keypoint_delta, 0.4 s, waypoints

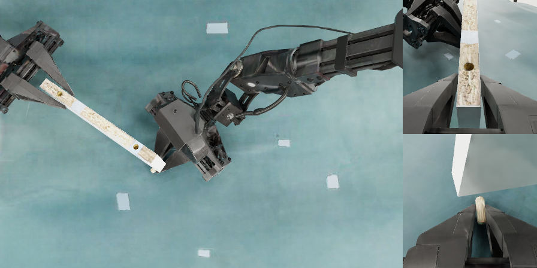R -82 774 120, -66 51 -55, -64 0 77, 6. L -227 723 222, 81 10 -58, -58 1 -81, 16. Camera 797, -1 98 22, 100 1 0

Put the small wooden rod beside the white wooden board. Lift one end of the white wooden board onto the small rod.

R501515500496501505504501496 L500500499509500514490500488
